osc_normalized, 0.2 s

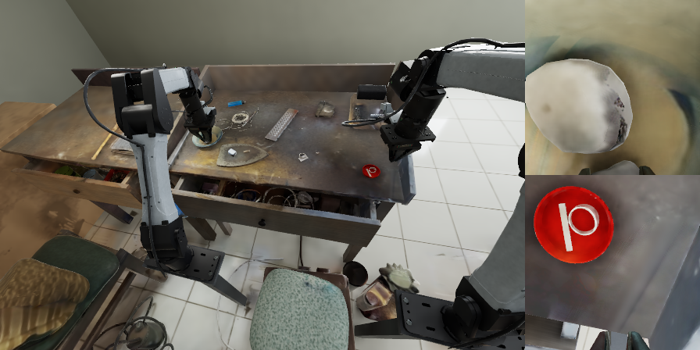R 354 -206 99, -2 0 -100, 26 -96 0, 9. L 438 419 25, -2 0 -100, 9 -100 0, 21. Camera -94 -3 559, 57 24 -79, 23 -96 -12

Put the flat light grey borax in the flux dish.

[0.000, 0.000, 0.000, 0.000, 0.000, 0.000, 0.83, 0.003, -0.001, 0.000, 0.000, 0.000, 0.000, 1.00]
